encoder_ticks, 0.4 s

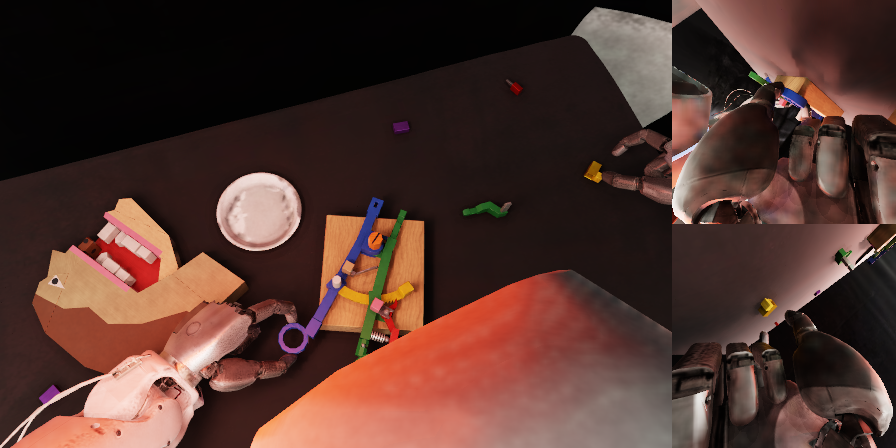R joints 41 -74 0 73 -39 -34 24, 392 -505 41, 53 47 -71, -61 79 7, 41, tips -57 -67 199, -53 -118 199, -28 -77 96, -8 -81 89, 9 -88 81. L joints 81 -54 -38 94 -76 -33 26, 325 79 48, -21 -70 -68, 93 -35 8, 38, tips -56 69 196, -54 119 197, -29 79 95, -10 81 92, 9 87 82. Camera 186 62 801, 34 -14 -93, -37 -93 0
2518,1201,2051,2882,1606,1661,2317,41,-57,-67,199,-53,-118,199,-28,-77,96,-8,-81,89,9,-88,81,2965,1433,1613,3114,1180,1676,2340,38,-56,69,196,-54,119,197,-29,79,95,-10,81,92,9,87,82

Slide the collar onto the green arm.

2509,1243,2048,2846,1611,1651,2323,43,-56,-68,199,-52,-117,199,-28,-77,96,-8,-81,89,9,-88,81,2965,1433,1613,3114,1180,1676,2340,0,-56,69,196,-54,119,197,-29,79,95,-10,81,92,9,87,82
